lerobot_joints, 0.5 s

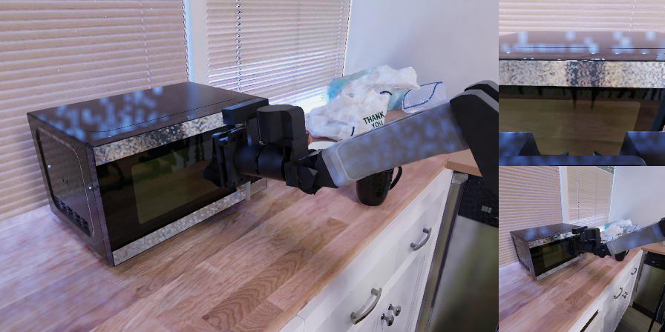R joints 2 129 96 24 1 0, 659 25 154, 99 2 -15, 2 -100 0, 29. Camera 156 475 470, 61 -68 -41, -74 -67 0
{"j1.pos": 2.4, "j2.pos": 129.0, "j3.pos": 96.2, "j4.pos": 24.2, "j5.pos": 1.1, "j6.pos": 0.2, "grip.pos": 39}

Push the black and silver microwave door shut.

{"j1.pos": 2.5, "j2.pos": 116.9, "j3.pos": 81.5, "j4.pos": 29.9, "j5.pos": 0.6, "j6.pos": 0.4, "grip.pos": 100}
